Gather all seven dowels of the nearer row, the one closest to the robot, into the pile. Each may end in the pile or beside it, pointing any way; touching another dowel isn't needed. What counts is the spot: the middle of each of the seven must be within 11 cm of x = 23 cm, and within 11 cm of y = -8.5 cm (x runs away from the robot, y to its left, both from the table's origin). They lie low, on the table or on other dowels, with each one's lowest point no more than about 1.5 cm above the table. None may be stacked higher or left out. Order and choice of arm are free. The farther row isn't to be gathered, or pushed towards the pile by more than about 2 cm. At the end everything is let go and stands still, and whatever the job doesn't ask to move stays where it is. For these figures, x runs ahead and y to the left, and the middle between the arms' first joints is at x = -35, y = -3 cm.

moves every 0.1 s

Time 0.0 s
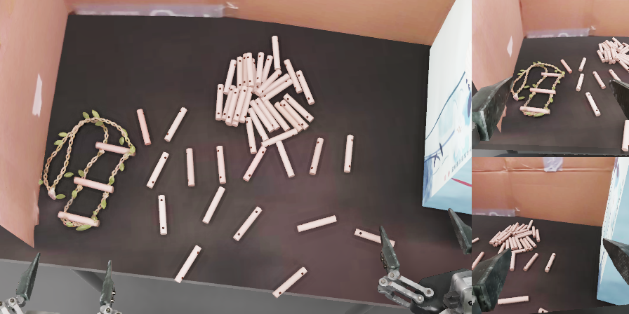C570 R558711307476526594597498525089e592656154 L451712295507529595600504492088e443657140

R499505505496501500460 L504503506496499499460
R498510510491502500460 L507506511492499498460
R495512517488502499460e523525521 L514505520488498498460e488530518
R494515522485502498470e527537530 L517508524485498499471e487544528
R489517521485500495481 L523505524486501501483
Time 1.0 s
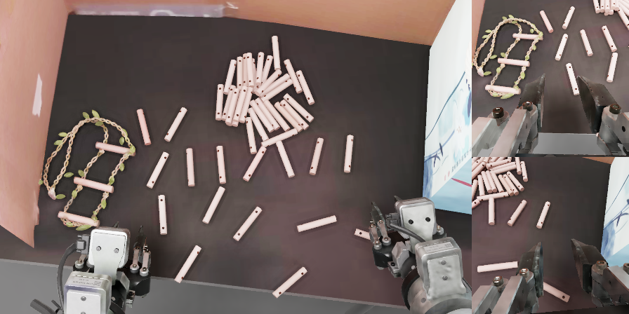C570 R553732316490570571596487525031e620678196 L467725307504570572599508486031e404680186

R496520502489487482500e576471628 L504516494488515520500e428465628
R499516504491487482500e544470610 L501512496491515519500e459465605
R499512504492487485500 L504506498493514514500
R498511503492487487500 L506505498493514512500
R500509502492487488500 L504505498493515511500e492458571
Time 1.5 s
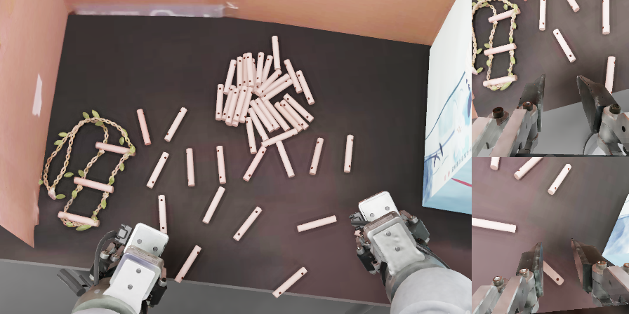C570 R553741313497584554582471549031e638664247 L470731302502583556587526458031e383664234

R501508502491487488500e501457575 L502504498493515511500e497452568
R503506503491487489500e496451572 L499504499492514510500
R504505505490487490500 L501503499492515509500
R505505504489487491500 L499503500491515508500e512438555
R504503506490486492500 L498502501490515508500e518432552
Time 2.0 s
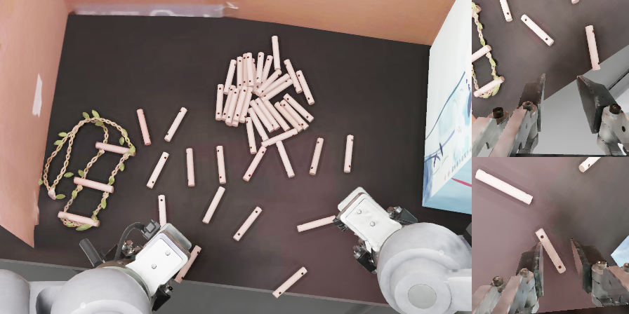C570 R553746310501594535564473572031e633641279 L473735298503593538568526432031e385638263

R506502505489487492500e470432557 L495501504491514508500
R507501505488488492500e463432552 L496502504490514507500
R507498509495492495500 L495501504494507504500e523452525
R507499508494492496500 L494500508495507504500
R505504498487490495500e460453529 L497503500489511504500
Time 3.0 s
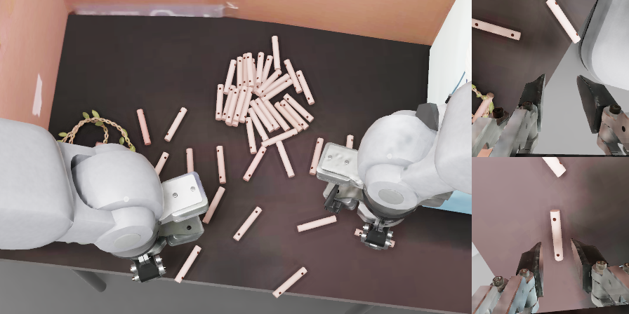C570 R556749309510599495533501594031e598599307 L472737298501600500535499406031e410596287

R504500505 L498500506e511490503
L498499502
hold
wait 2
R501502499
R501505498
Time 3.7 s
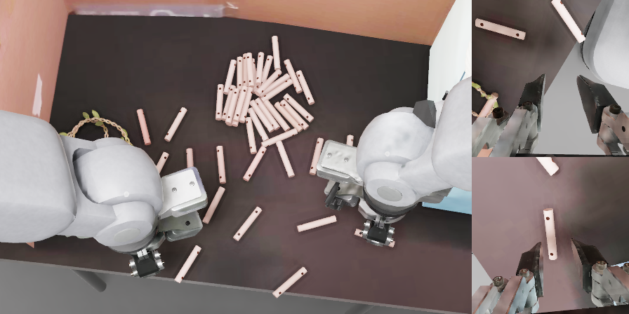C570 R556749310511599496533500594031e596598308 L472737298500600500534500406031e412594288

R500507497e479493507
R500508498e472490509
R503504501
R502505501
R500506500e477494506
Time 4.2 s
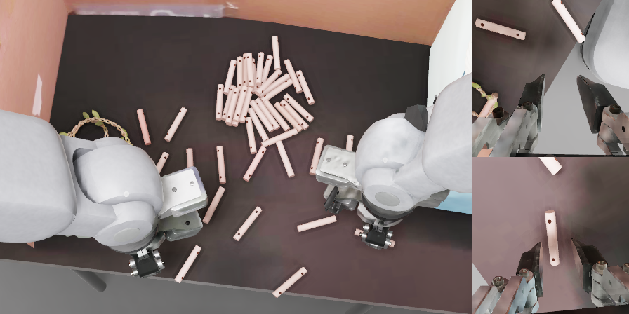C570 R556753310511599495533501594031e588597310 L472737299500600500535500406031e412594288

R500506499e471491506
R503504501
R502504501
R500505499e486499503
R500506499e484500504
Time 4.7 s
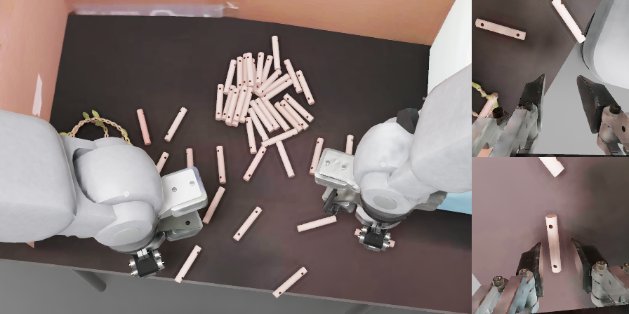C570 R556755310511599496533500594030e580595311 L472737299500600500535500406031e412594288

R500500500
hold
R500499500
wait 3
R500501499500500500470 L506502500500498501500
R500502500500500500470 L512504500500495501500
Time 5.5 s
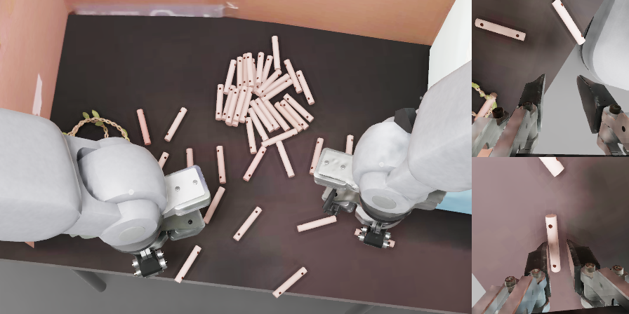C570 R556755310511599496533500594015e578594311 L473737299500600500537500407031e414594289

R500502500500500500480 L512505500500493501500e526495512
R500502500500500500492 L508504501499490502500e530489511
R499494501500500500492e493492499 L505503504500490503500
R498487503500500500492e493485496 L507505504500489502500
R492481515500498500492 L508506501500491502500e524496508
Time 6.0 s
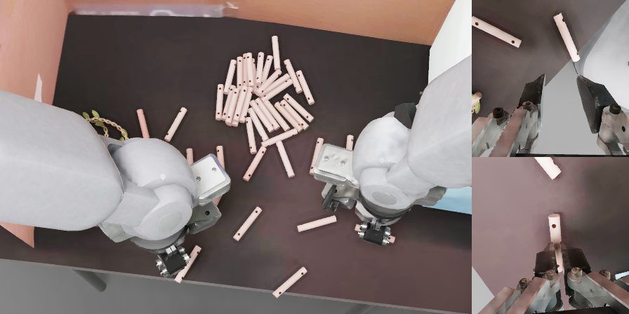C570 R556752311511599495533501594009e576591311 L478740299497600497554499416031e424593294

R487480523500496500492 L507505501500492501500e525494507
R484481530502495500492 L503503503500493502500
R482486531501494500492 L502504503500493502500
R481490533501493500492 L505505501499494501500
R480492535501493500492 L506505500499494501500
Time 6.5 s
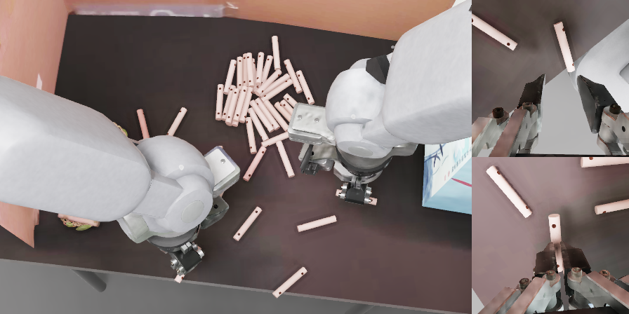C570 R547744324512599496523501597009e570586309 L480742299495600496565500424031e431593297

R487495524501495500492 L504504501500496501500
R486497525501495500492 L504504500500495500500
R484499527500493500492 L504505500499493500500
R480499533501492500492 L505506500499493501500
R480501533501492500492 L506507501499492501500
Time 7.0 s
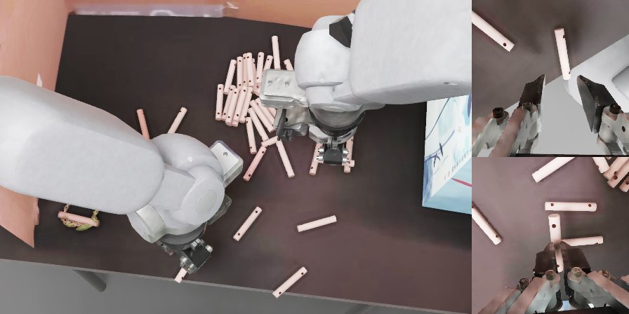C570 R539743338512599498511501599009e563588310 L482744299494600493574500432031e433596299

R480503533501491500492e490516507 L506508500499492501500e497516504
R484504525500493500492e497515506 L503506501500494501500e493515503
R484506522500493501492 L504507499499492500500
R485508523500492501492 L504508500498491501500
R488506517500494500492 L502507501499494501500
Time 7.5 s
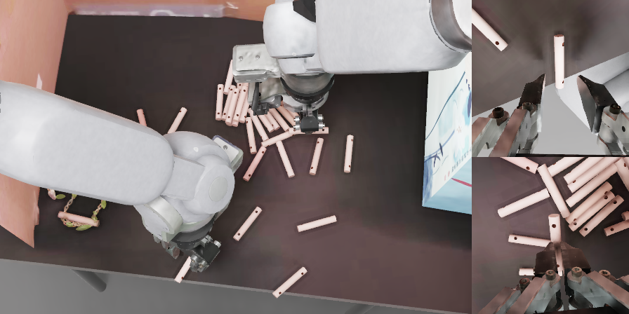C570 R531745350512599499497501600009e558595313 L484748300494599491583500444031e432601300

R493508514500495500492e502516505 L502506501500496500500e489517501
R493509512500495500492e506518506 L501507499499496500500e485520500
R492509510500498501492 L502507497498496500500
R493506506 L502504499
R495506504 L501505501
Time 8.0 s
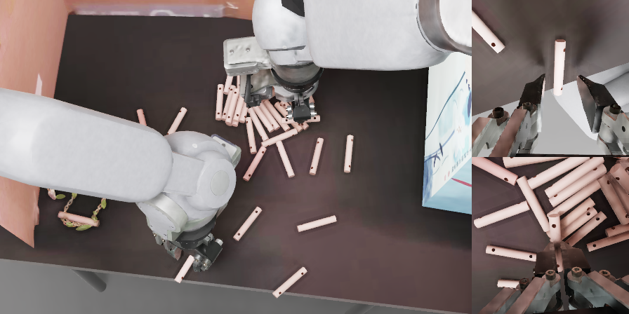C570 R528748356512599500492501600009e558601315 L484750300494599489586500448031e429607301

R496507503 L501507500e492515500
R496507503e506513503 L500508499e491517500
R497506502e508513503 L501507498
R496507500 L501507500
R497508500 L500508500
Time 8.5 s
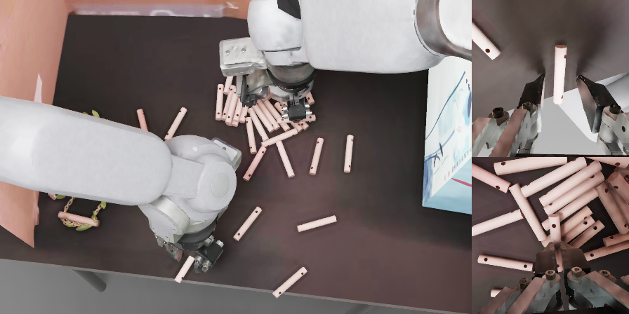C570 R527751357512599500491501600009e559605316 L484754300494599489586500448031e428612301

R498506500 L500506499
R498503500 L500503499e496507499
Re504504501 L500502499e496506499
Re504504501 L500502499
R499501498 L500502499
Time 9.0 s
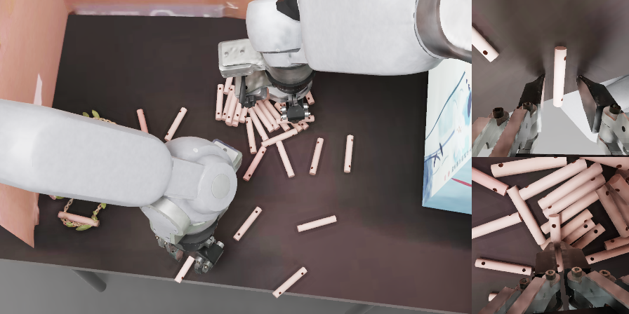C570 R527752357512599501491501600009e560607316 L484754300493599489586500448031e427614301

L500502499
L500502499
L500502499
L500502499
R500501500500499500516 L500502499500500500469
R500500500500499500516 L500503499500500500469
R501494498500500500513 L500502499500500500480
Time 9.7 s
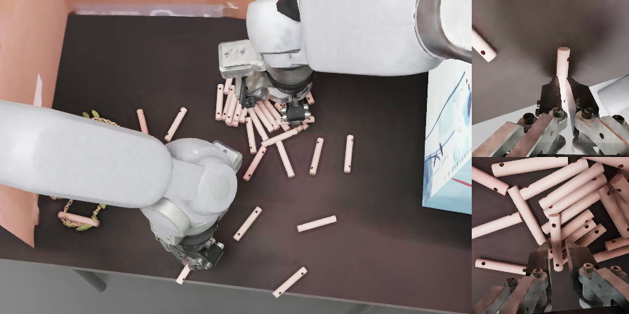C570 R527752357512599500491501600021e560606316 L484755300493599489586500448008e427614301

R503488497500500500505 L500501500500500500493
R507484494 L499494502500500500493
R510484490500499501500 L498488504500500500493
R513487482500497502500e524483495 L495481514501504498493
R516489478500497502500 L494479522502508497493
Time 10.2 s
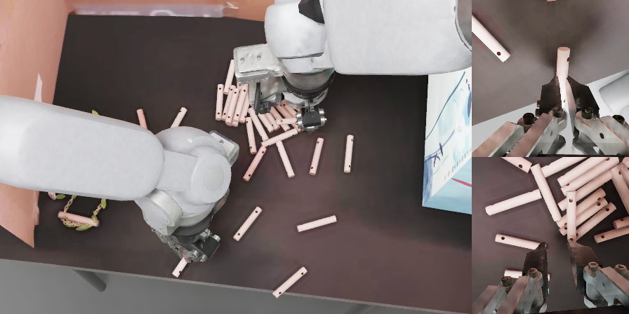C570 R532746351511599501489500599023e567600314 L483750303495599490583499445008e425610299

R513492475499498502500 L494482531502511496493
R511494477500497501500 L497486535502514495493
R508496483 L496491529502510497493e504482498
R507498481499498501500 L499493528502511497493e515479501
R506498479500497502500 L500494535503515497493
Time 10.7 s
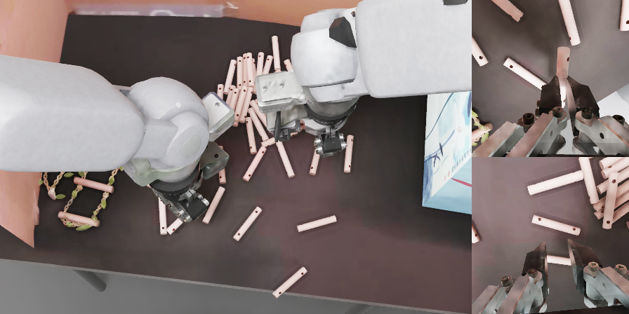C570 R537744341508600501485500599023e575594312 L482745317501600493567495426008e425603298

R506499484e501490496 L497496527503509498493
R503500483499498501500e498490497 L501498526503510498493
R504500481500497501500 L506499529502516497493e525488505
R502502476499497502500 L508500534503518498493e534487507
R501503475499497502500 L505500536504518500493
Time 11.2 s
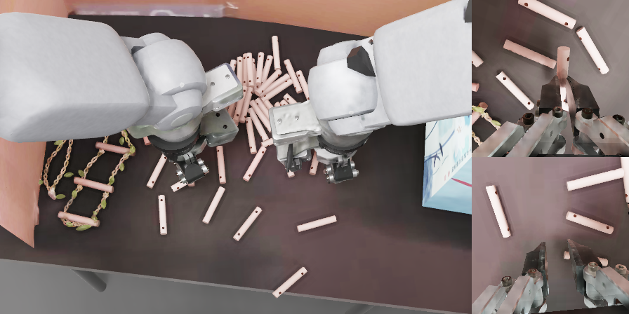C570 R538745331505600500481501598023e577592311 L485744331504600497544495410008e434600300

R498503478500497501500 L506503531503517500493
R497504478499497501500e496496499 L509504528503518500493
R496505480499497502500e494497500 L510505524503518501493
R496505482500496502500 L510506523502518502493
R496506483500497501500 L510507519501518503493
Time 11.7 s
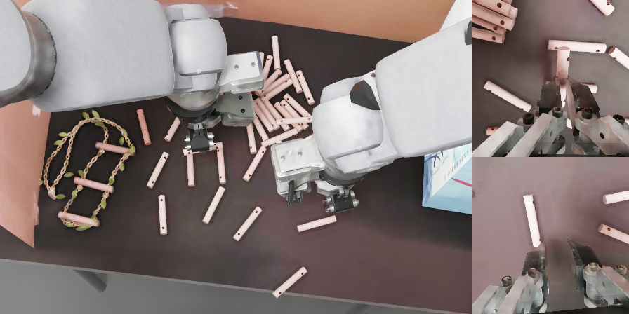C570 R537747322502600500476500597023e577591311 L490747343503600499511499401008e446602303

R494507483499497501500 L509507519502517504493e511518505
R496505489 L504504512501510502493e495517503
R495506492499498501500 L508505507500505500493
R495507493 L506506509500507501493
R496506494 L506505506500506501493e499514502
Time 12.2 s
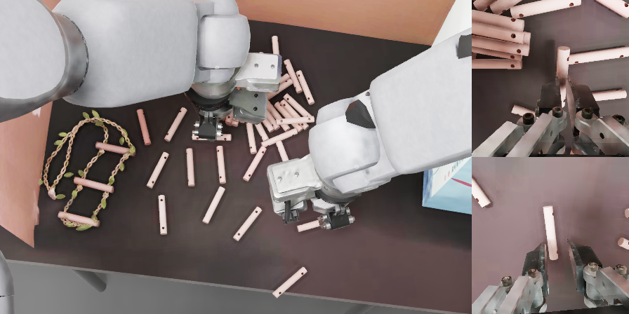C570 R535750317501600499473501596023e576594312 L492749349498600500492500400008e449608305

R497507496 L504505506e493516502
R499508499 L505505504
R500508500 L505505504
R499507501 L503505504
R499507500 L502506503e493514501
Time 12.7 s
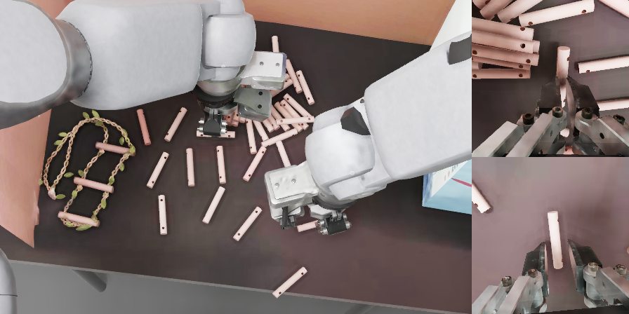C570 R534753316501600499473501596023e575597313 L493752351498600500491500400008e448614306

R500507500 L501507502e490516501
R500506500 L503505500
R500503501 L502502500
hold
hold
hold
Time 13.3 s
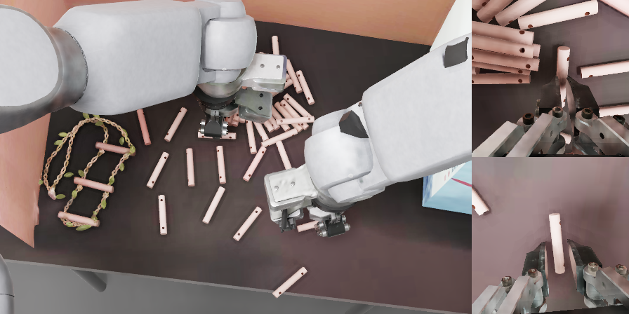C570 R534755316501600499473501596023e575598313 L494754351499600500491500400008e446617306

R500502501501499500476 L500499501500500500517
R500502501500499500476 L500500501500500500517
R501502499500499500485 L499494499500500500514
R501501500500500500492 L498488497500500500505
R502494501500500500492 L495485496500496500500e482495497
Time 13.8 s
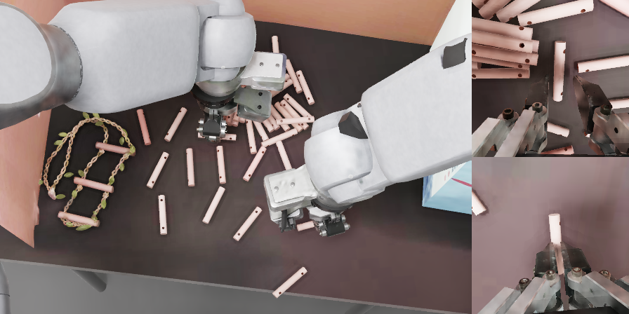C570 R534755316501600499472501596009e575598313 L493751351498600500492500400024e444616306

R503487503500500500492 L493486494499492500500e479497497
R506481513500499500492 L493489487498487499500
R509480520500497500492 L492489485498483499500
R512482531501496500492 L491491485498483499500
R512485536501496500492 L493493484498484499500
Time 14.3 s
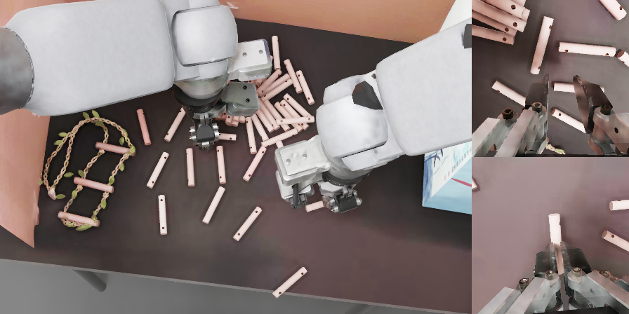C570 R537747324500600498467502594009e577591311 L489746344500600497520497402024e435613303

R509490527e510496496 L493495489499491500500
R506492528501497500492e510501498 L491496490500490501500
R503493531500495501492 L492497484499484500500e507477497
R501495539501496500492 L491497482498484501500
R501497537501496500492 L493498482498484500500
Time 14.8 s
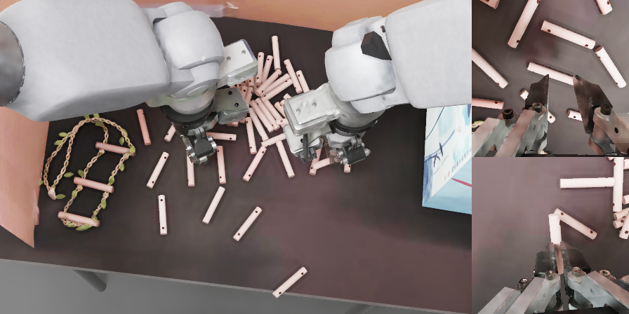C570 R538744339500600498460501592009e578591310 L487744337502600495545494411024e437604302

R497499534501494500492e502513504 L497500481499483499500
R497500532501494499492e504516505 L498501481499483499500e497491497
R491502529500496501492 L502502480498483499500e501492498
R491503527500495501492 L502502484499483500500
R491504524501494500492 L505503484499483499500
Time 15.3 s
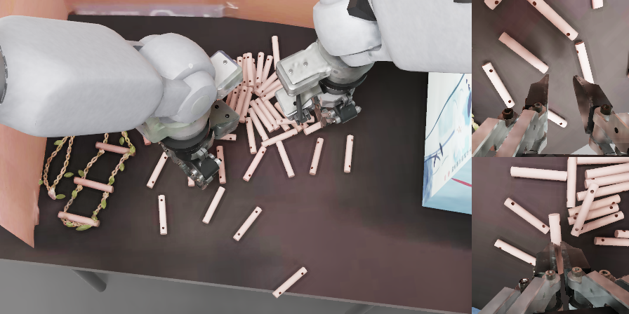C570 R535744354500600499451501587009e576598313 L488745329506600494572492431024e434601301

R491505522501495500492e497518506 L507504485498483498500
R491506519500495500492e500521505 L509506485498483498500
R489507517500495501492 L509507487499483498500
R490508515500496500492 L509509488499486498500
R492508511500497500492 L507509491499490499500
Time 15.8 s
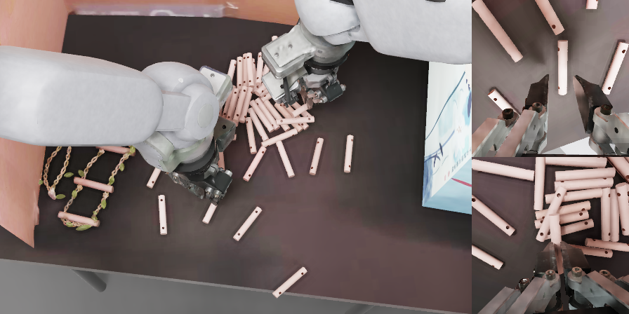C570 R530748362500600499443501582009e573605315 L492749323511599495588488455024e432604301

R495505507e504514502 L505506495500495500500
R497505504e507514501 L503506498e491514500
R495506503 L502507498e489517500
R497506504 L501508497
R498505504 L501506500
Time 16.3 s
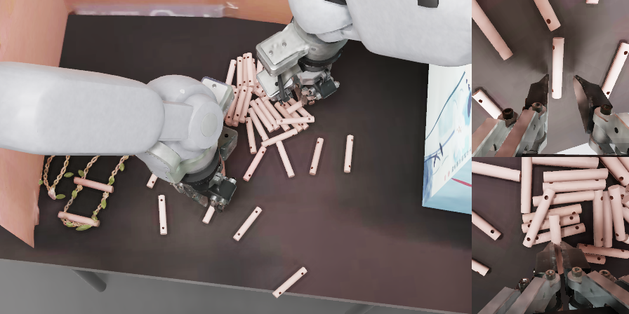C570 R529750365500600499443501582009e573610316 L493752322511599495589488457024e429610301

R497506502e504512501 L500507502
R498507501e506514501 L501507502
R498506500 L501506500e496509500
R500502500 L500503500e495507499
hold
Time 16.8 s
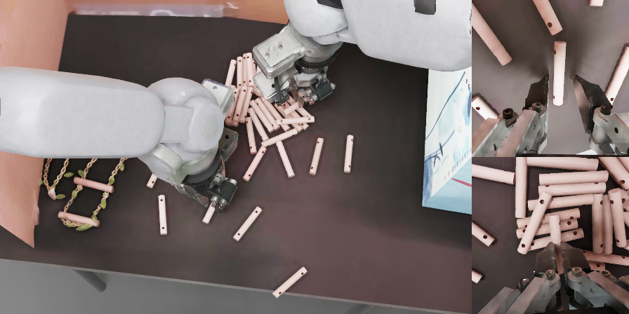C570 R528753365500600499442501582009e574614316 L493754322511599495589488457024e428613301

hold
hold
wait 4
R500500500500500500516 L499503500500499500476
R500500500500500500516 L499504500500499500476
R500494499500500500513 L499502500500500500486
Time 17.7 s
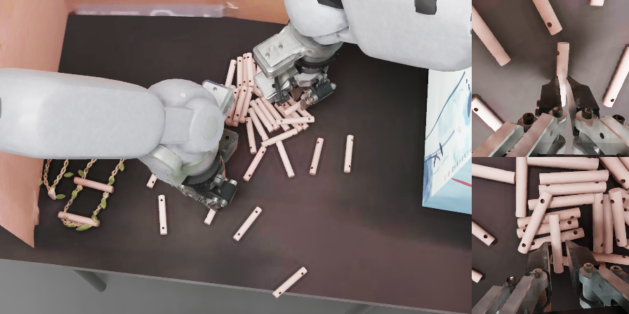C570 R528752365500600499442501582021e575613316 L493754322511599495590488457008e428613301

R501488497500500500505 L499501500500500500493
R501483485500499501500e521489495 L498496501500500500493
R500482473500498502500e529486492 L497490503500500500493
R497486473499498503500 L497488503
R493491472500496504500 L494487509
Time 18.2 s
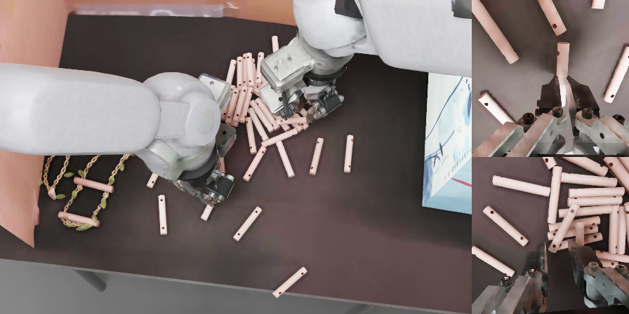C570 R529745356498600499440499580024e583608314 L492751323511599495589488457008e427611300

R491494469500496504500 L489485514501499500493
R491496462499496504500 L486483521
R493497477500497503500 L491489514
R491499477500497502500 L491492520502500501493
R486501474500496503500 L489492528503500501493
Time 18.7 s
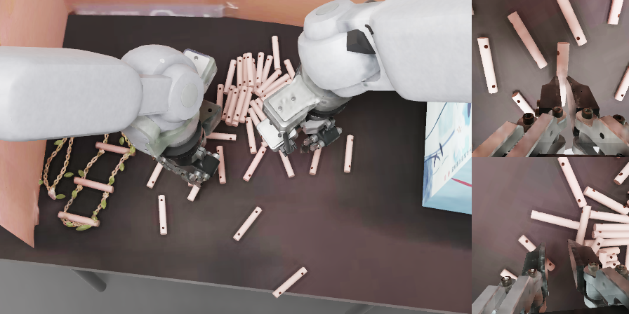C570 R525744342493600499436496576024e589605312 L487746331510599497590490457008e425607299

R484501469499495503500e509506498 L487491534504499501493
R484502471500494501500e504507500 L490495534503499501493
R479505467500493501500 L494498537503499502493e515498505
R483505474500494501500 L497499529503499501493e517496505
R483505475499494499500 L500502528504500501493
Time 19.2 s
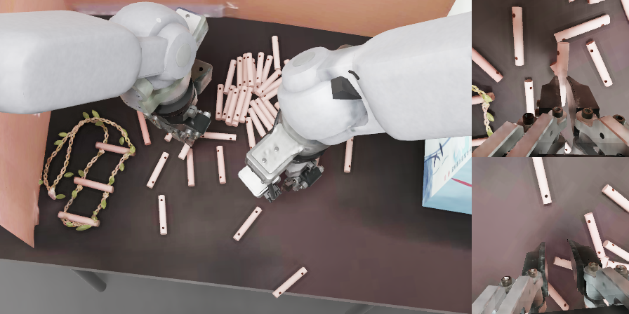C570 R517745329491600499429495570024e588607313 L483744346508600502590494457008e429606300

R480506476500493496500 L501505533504499502493
R476508473500492495500 L507508531504499502493
R480508477500493495500 L508508525504499502493
R488506485500496497500 L506505515
R490507489500497498500 L505506512502500500493
